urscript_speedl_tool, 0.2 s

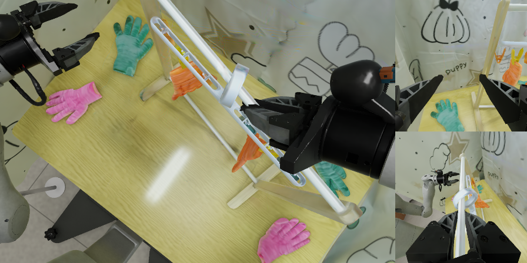R 66 339 73, -73 59 36, 67 47 57, 14. L -233 473 277, 76 26 59, 62 -3 -78, 82. Camera 783, -1 99 11, 100 1 0

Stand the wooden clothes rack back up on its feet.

speedl(in_tool([0.021, 0.055, -0.020, 0.00, 0.00, 0.00]), a=5) # right
rq_move(255) # right
speedl(in_tool([0.000, 0.000, 0.000, 0.00, 0.00, 0.00]), a=5) # left
rq_move(0) # left
